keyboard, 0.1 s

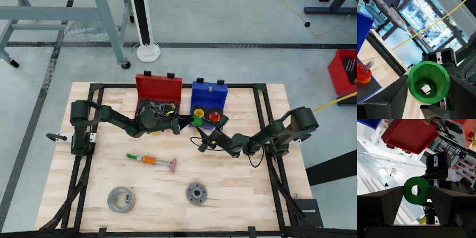R 104 841 379, -76 0 65, -57 50 -65, 40. L 60 823 396, 98 -5 20, 10 -75 -65, 39. Camera 1007, 1 90 43, 100 -1 0

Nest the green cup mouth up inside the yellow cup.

R> x40 L> x39
